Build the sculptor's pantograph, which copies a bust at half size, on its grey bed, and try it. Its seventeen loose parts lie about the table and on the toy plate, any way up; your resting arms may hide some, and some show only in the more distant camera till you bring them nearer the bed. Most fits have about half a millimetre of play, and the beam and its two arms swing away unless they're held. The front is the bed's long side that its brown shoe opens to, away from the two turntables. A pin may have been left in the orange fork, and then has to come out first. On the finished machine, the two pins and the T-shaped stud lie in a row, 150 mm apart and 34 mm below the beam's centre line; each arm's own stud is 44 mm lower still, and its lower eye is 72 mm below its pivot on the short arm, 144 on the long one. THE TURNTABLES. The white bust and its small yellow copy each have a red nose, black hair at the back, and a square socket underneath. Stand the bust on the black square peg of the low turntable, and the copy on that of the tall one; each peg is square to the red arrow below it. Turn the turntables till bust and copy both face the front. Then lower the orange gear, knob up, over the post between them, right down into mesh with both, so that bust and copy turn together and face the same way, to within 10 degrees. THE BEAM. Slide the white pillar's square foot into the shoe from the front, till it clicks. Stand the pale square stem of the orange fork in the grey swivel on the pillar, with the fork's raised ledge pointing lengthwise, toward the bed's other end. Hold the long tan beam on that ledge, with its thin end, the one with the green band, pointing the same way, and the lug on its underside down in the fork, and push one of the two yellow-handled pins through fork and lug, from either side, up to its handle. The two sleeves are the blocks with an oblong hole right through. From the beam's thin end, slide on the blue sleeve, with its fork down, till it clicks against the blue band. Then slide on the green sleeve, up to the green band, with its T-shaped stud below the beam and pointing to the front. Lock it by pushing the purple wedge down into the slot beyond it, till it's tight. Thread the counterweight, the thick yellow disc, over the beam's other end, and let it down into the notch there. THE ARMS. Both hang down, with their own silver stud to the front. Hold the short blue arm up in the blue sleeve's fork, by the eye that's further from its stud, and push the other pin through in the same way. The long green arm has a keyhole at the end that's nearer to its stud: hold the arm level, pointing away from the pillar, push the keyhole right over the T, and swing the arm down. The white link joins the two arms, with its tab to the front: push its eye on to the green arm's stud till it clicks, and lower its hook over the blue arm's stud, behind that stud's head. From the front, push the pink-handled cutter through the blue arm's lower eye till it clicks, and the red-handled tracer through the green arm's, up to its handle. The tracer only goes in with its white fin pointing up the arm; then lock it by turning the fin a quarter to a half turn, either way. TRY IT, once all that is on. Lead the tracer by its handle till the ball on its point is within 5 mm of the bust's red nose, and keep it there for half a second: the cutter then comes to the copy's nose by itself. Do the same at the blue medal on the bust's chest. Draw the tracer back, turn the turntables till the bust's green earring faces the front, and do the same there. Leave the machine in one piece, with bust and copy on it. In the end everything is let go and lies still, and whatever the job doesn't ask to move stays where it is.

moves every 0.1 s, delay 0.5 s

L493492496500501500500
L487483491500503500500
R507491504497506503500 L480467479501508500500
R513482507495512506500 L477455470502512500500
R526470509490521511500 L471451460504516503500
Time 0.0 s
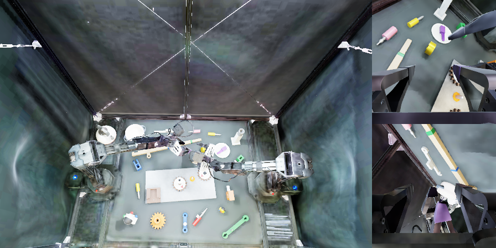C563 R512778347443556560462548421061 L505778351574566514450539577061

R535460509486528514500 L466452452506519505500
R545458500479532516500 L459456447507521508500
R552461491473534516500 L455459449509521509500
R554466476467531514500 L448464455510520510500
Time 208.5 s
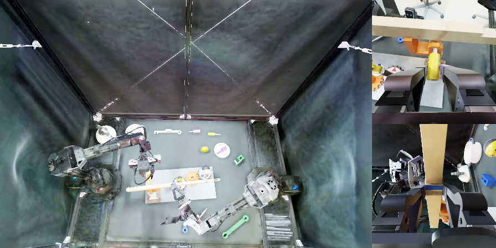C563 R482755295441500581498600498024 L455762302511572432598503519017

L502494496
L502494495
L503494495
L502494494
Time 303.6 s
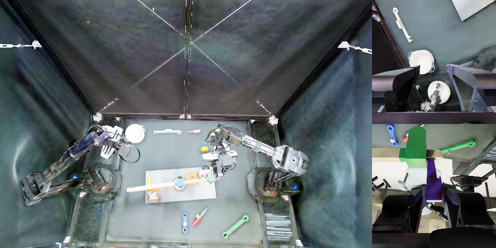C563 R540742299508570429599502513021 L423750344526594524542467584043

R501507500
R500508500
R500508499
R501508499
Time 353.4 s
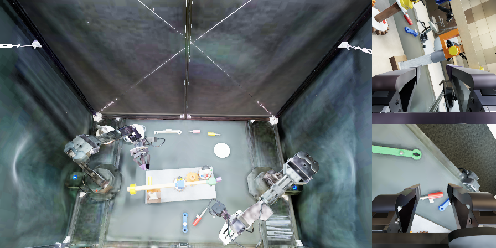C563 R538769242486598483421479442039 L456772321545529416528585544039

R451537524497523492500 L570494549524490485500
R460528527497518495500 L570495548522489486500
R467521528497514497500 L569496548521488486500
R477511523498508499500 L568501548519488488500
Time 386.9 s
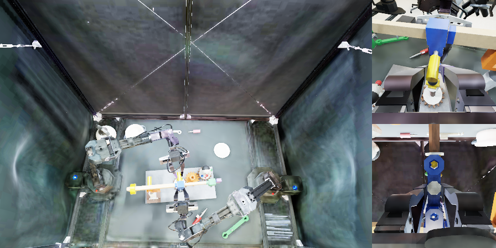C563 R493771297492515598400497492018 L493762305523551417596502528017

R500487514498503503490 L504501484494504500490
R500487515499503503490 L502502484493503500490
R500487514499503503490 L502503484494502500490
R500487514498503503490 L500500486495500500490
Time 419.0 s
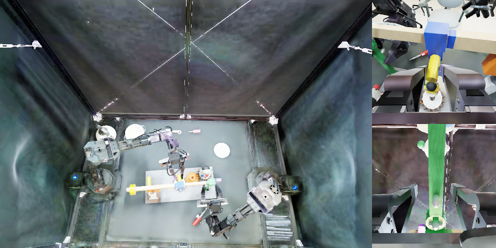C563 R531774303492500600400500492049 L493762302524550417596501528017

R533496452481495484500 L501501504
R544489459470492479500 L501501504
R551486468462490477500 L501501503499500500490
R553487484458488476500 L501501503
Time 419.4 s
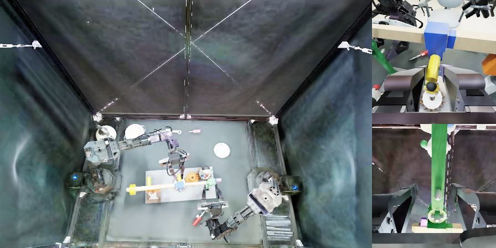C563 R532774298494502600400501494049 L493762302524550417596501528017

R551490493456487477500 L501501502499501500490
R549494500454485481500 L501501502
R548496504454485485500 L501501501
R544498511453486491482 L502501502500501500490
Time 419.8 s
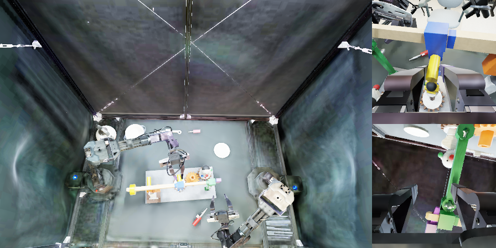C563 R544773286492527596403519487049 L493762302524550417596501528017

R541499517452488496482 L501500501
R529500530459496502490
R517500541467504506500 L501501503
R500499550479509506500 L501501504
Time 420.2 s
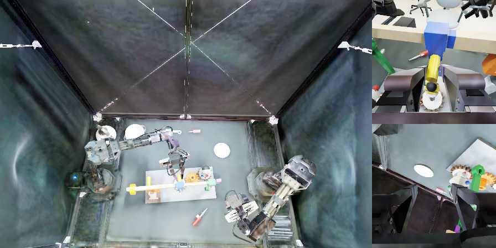C563 R564769286494579562416529455049 L493763302523550416596501527017

R489498555487511505500 L501501503
R474498557492503504500 L501501503
R462498559495495505500 L501501503
R450499558497487507500 L500501503
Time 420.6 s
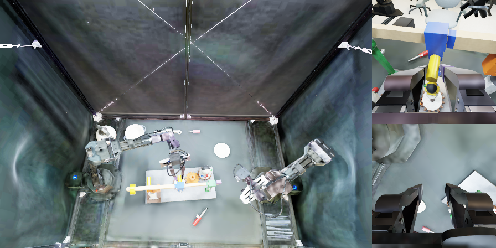C563 R576769297491598516420502441032 L493762301521550416597501525017

R444500556498483508500 L501501503
R440502555499481509500 L501501503
R439504555501480510500 L501501504
R438506554503480510500 L500500503
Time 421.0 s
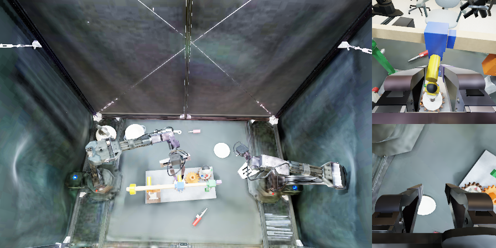C563 R573769316489599506415494447032 L493763301521550416597501525017

R437508553504480510500 L500500503
R435510551504480510500 L500500503
R433509550505481511500 L501500503
R431510546506481512500 L500501503
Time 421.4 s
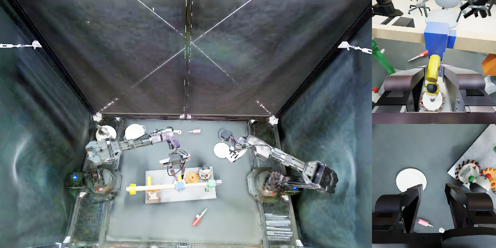C563 R555771338482598500430488429032 L493763301521550416597501525017

R429510543506482512500 L500501503
R426512538507482511500 L500500503
R424512535507483512500 L500501503
R423515530507483512500 L500500503
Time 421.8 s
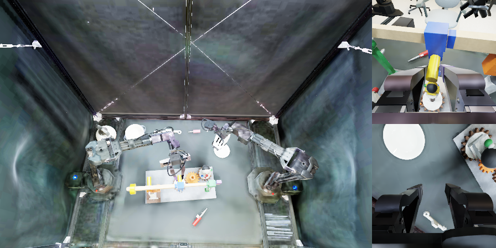C563 R536775356474597499450486415032 L493763301521550416597501525017

R422517526507483512500 L500501503
R426519521507484512500 L501501503
R430521518507485512500 L500501503
R441519516507488511500 L500501503
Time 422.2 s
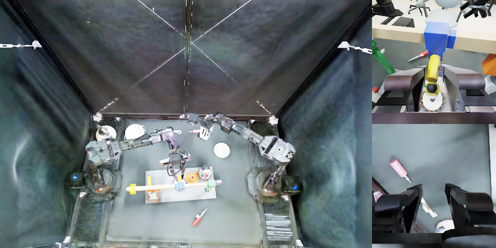C563 R517781370467594499468487406032 L493763301521550416597501525017

R450516514507490510500 L500501503
R461509509506492509500 L500501503
R468503504505493508500 L500501503
R476495499503495507500 L500500503
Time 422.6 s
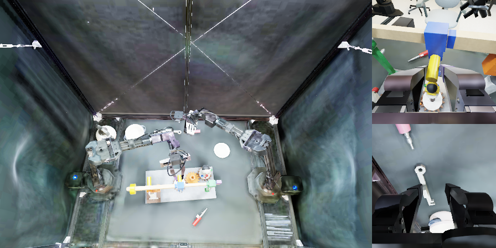C563 R496790382459591498486491401032 L493763301521550416597501525017

R481489496502497506500 L501501504
R484487494502497505500 L500500503
R484486494502497505500 L500500503
R485487494502497505500 L501501503
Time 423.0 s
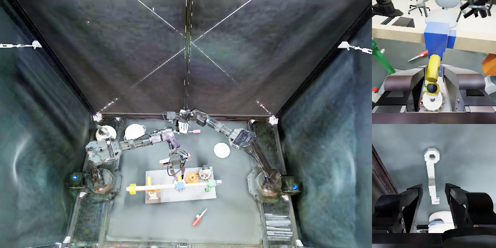C563 R483801389453588499496496400032 L493763301521550416597501525017

R485487493502497505500 L500501503
R486486495502498505500 L500500503
R486487494502498504500 L501500503
R486486494502498505500 L500500503
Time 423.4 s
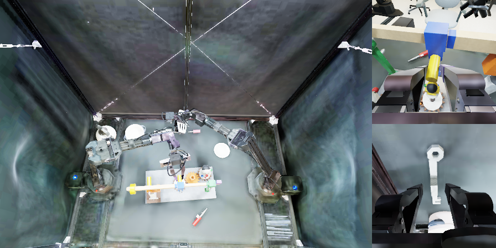C563 R482802389452588498497496400032 L493763301521550416597501525017

R486487494502498504500 L500500503
R487487494502498504500 L500501503
R487487494502497504500 L500500503
R487487493502497504500 L500500503
R486487494502498505500 L500500503
R486487493502497505500 L500500502
R486487494502498505500 L500500502
R487486493502498504500 L500500503
R487486494502498504500 L501500503
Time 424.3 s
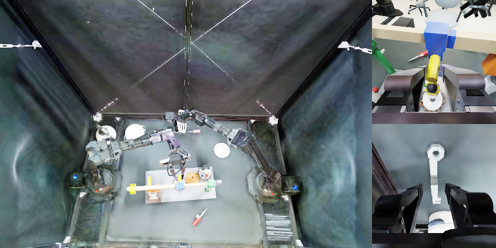C563 R482802389452588498497496400032 L493763301521550416597501525017

R487486493502497504500 L501500502
R486486493502498505500 L500500503
R486487493502497505500
R486487494502498505500 L500501503
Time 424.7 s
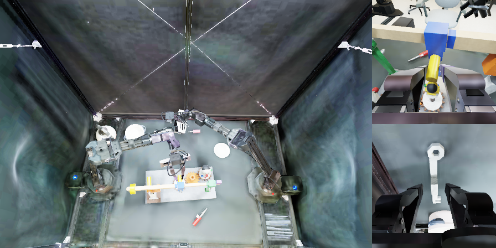C563 R482802389452588499497497400032 L493763301521550416597501525017

R486487493502498504500 L500500503
R487487493502498504500 L500500503
R487487493502498504500 L500500503
R481492492503496506512 L500500503
R475499491503495508512 L500501503
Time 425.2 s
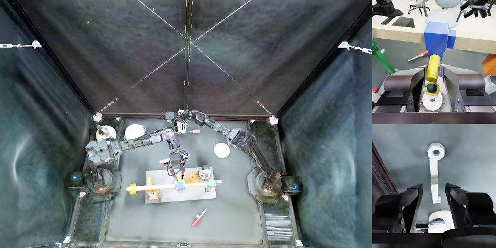C563 R482801389452588499497497400032 L493763301521550416597501525017

R473504492503496507507 L500500503
R473505490503496506500 L500500503
R475500490502496506500 L500500503
R477495492502497506500 L500500503
R479494493502498505500 L500501503
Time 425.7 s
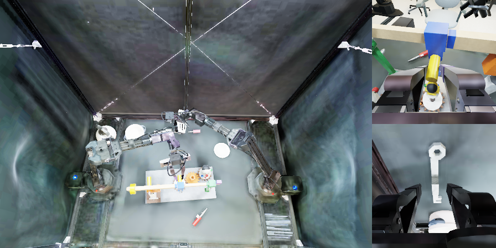C563 R481803390451587499498498400043 L493763301521550416597501525017

R479493492503498505500 L500500503
R479493492503497505500 L500500502
R481490492502497505500 L500501503
R483487493502497505500 L500500503
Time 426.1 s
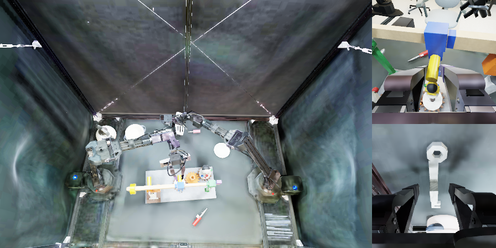C563 R477809389450586498499498400044 L493763301521550416597501525017

R485486493502498505460 L500500503
R485485493502498505460 L500501503
R485486492502498504471 L500501503
R485486493502497504489 L500500503
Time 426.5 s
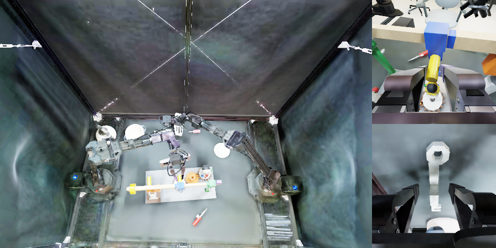C563 R476811389449586499499498400044 L493763301521550416597501525017

R485485493502497504489 L500500503
R486486493502498504489 L500500503
R487487493502498504490 L500500503
R490488496502499504490 L500501503
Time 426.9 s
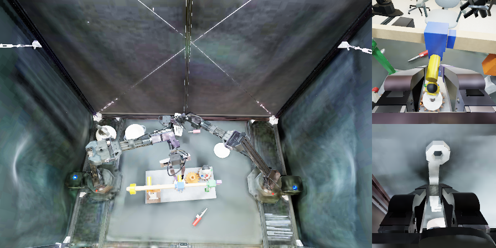C563 R475811389449586499499498400012 L493763301521550416597501525017

R491489497502499503490 L500500503
R491488495501499503490 L500500503
R490488494501498503490 L501500502
R490488495502498503490 L500500503
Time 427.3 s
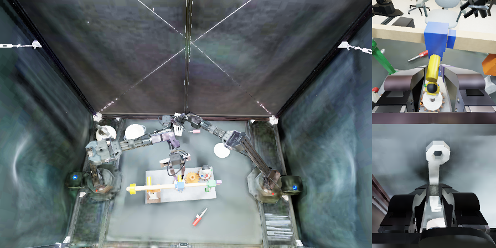C563 R475811389449586499500498400012 L493763301521550416597501525017

R491489496502498503490 L500500503
R490488496502498504490 L500500503
R491488496502498504490 L500501503
R491488496502498503490 L500500503
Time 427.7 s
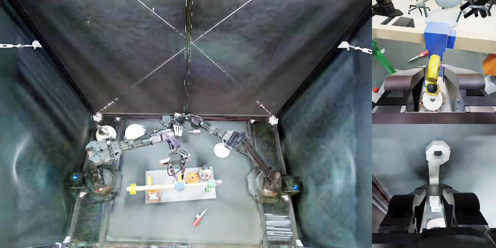C563 R475811389449586499499498400012 L493763301521550416597501525017

R490489495502498503490 L500500502
R490489495502498503490 L500500503
R490487495502498504490 L500501503
R490489495502498503490 L500500502
R490488495502498503490 L500500503
R491489495501498503490 L500500503
R490487495502498504490 L500500503
R490487496502498504490 L500500502
R491489496502498503490 L500500503
R490488495502498503490 L500500503
R490489495502498503490 L500500502
R490489495502498503490 L500500502
R490488495502498503490 L500500503
R491489496502498503490 L500501503
R490488495502498503490 L500500502
R490488495502498503490 L500500503
R491488496502498503490 L500500503
R490488495502498504490 L500500503
R495479490502499504490 L500500503
R500470484502499503490 L500500503
R517464472501501503490 L500500503
R529459464502502504490
R540463458503503505490
R547471455503504505490 L500500503
R548485454503504505490 L501500502
R547494457502504504490
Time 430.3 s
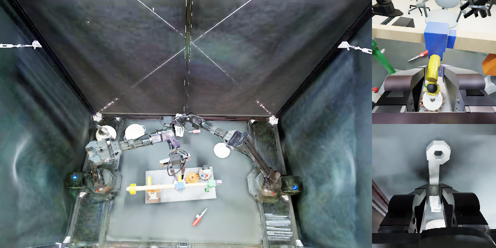C563 R481810386452588498497496400012 L493763301521550416597501525017

R538502464502502504490
R528508471502501504490
R516510482502501504490 L500500502
R506510488502501503490 L500500502
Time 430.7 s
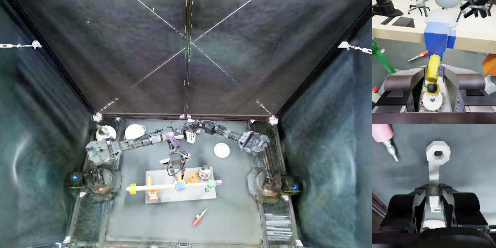C563 R498805374451587501492497400012 L493763301521550416597501525017

R498502493502500503490
R494496497502500503490
R494496497
R494496497
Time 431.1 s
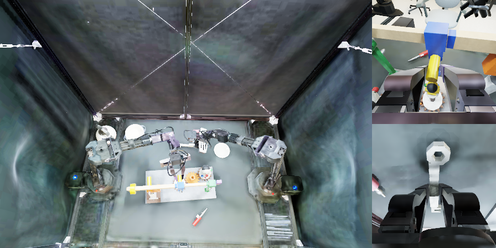C563 R514809362451587503489497401012 L493763301521550416597502525017

R494496497
R493496498
R494496497
R494496497
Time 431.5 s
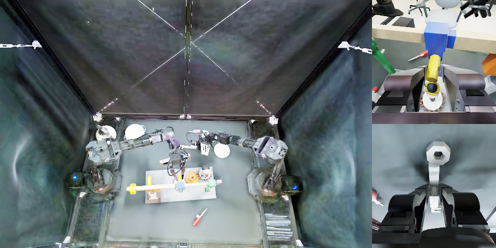C563 R516811361450586504487497401012 L493763301521550416597501525017

R493496497
R494495497
R493496496
R494496497
R494496497
R494496497
R493495497
R493496496
R494496497
R494495498
R493495497
R494496497
R494496497
R494496497
R493496497
R493495497502498502490
R494496496
R494496497501499502529
R494496497501499502529
R493495497502499502521
R493494498502498502500
R493495498502498502500
R493494498502499502500
R493495498502499502500
R491484497499501502500
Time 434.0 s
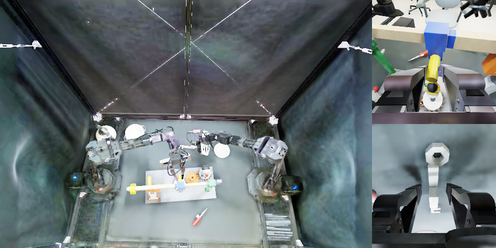C563 R516812361450587504487497401039 L493763302521550416597501526017

R489472497496503503500
R484466497488512501519
R480466498480520498519
R480473499476527493510
R482482500475531489500
R486490501476532485500
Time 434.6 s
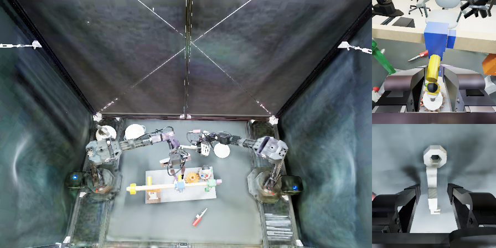C563 R516811360451587502485494401039 L493763302521550416597501526017

R488493502477533483500
R491494503481534482500
R493495503484534480500
R495496505487533480500
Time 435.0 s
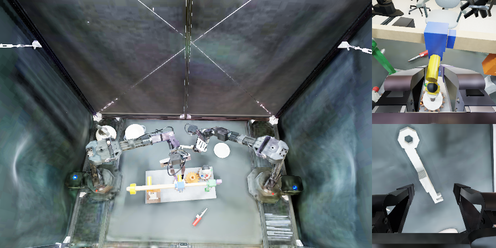C563 R513803359457590492454471416057 L493763302521550416597501526017

R496495505490531480500
R496496505494526483500
R496496504496522486500
R495499502498515490500
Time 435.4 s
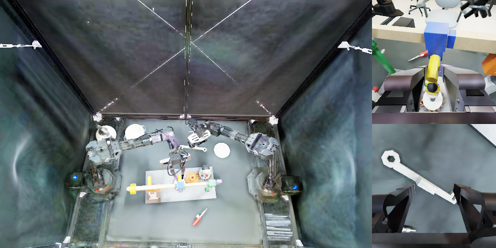C563 R513803361474595481415468459057 L493763302521550416597501526017

R493501501499510494500
R492499500501504498500
R490496499
R490495499502498503500
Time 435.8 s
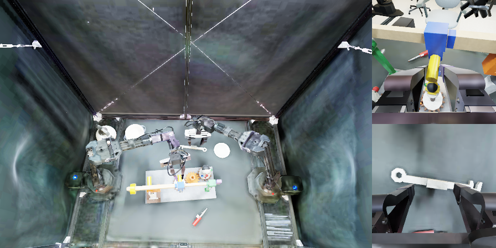C563 R516804364493597475400494505057 L493763302521550416597501526017

R489495497501498504500
R489495497501498504500
R489495497501498504500
R489495497501498504500
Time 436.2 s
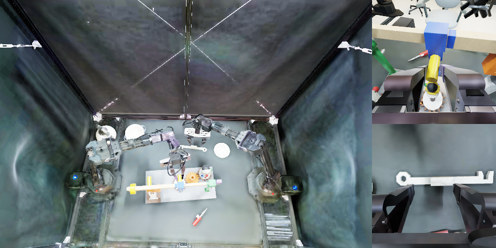C563 R518805365498597474401503516057 L493763302521550416597501526017

R489495497501498503500
R489495498501498503500
R489495497501498503500
R489495497502498504500
R490494498502498504500
R490495498501498504500
R490494496501497503500
R490494497501497503500
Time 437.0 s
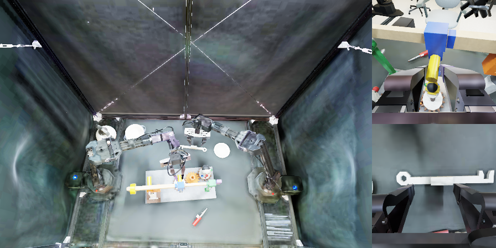C563 R518805365498596474401503516057 L493763302521550416597501526017

R490495496501498503500
R489494498502498504500
R489495497502497504500
R489494497502497504500
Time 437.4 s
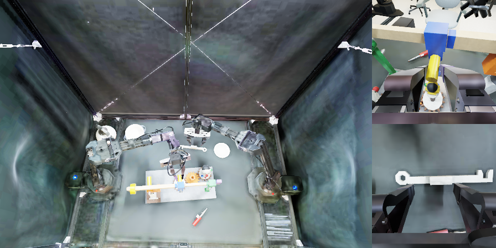C563 R517805365498597474401503516057 L493763302521550416597501526017

R489494497501497504500
R490494497501498503500
R490494497501498503500
R490494498502498504500
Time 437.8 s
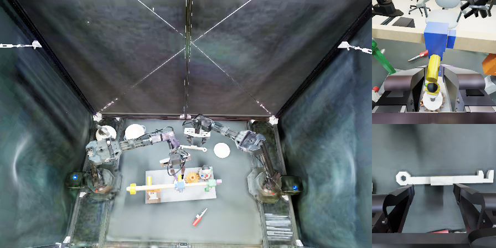C563 R517805365498597474401502516057 L493763302521550416597501526017

R489494498502498504500
R490494497501497504500
R490495496501497503500
R490494497501497503500
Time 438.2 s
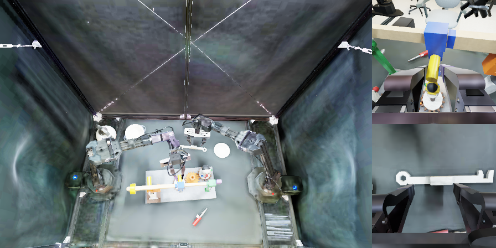C563 R517805365498596474401503516057 L493763302521550416597501526017

R490494497501498503500
R490495497501498504500
R489495497502498504500
R487500493502496504500
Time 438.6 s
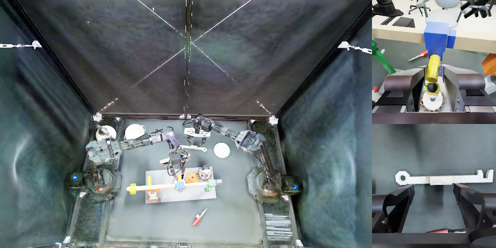C563 R517805365498597474401503516057 L493763302521550416597501526017

R485505489501495504500
R486504489501496504500
R487507487501496504500
R487508488501496504500
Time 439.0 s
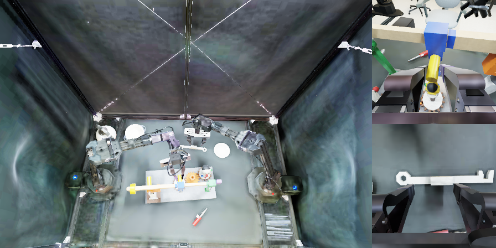C563 R517805365498597474401502516057 L493763302521550416597501526017

R488507490501496503500
R489506490500496503500
R490505490500496503500
R490505491501497503500
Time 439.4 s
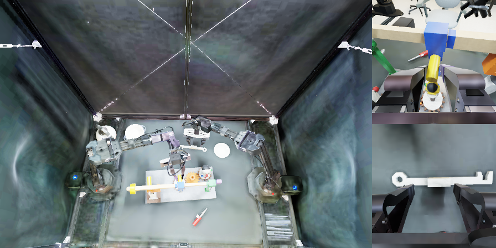C563 R516808364497597475401501516057 L493763302521550416597501526017

R489505491501497503500
R489503492501497503500
R490500492500497503500
R490499492500497503460
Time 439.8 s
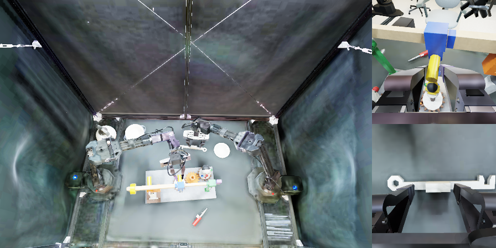C563 R516811363497597475401501515057 L493763302521550416597501526017

R491499492501497503460
R491499493501497503460
R491498493501496502466
R491498494501496502466
